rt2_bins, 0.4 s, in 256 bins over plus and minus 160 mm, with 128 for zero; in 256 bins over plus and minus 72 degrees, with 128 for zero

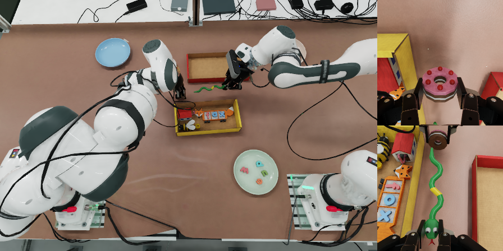R 484 -139 93, -9 48 -87, 99 13 -3, 23. L 462 67 64, 0 -26 -97, 100 6 -2, 47. Camera -12 26 938, 33 2 -94, -1 -100 -2

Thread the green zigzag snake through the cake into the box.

0 128 129 127 128 128 128 254 129 128 129 128 128 128 233
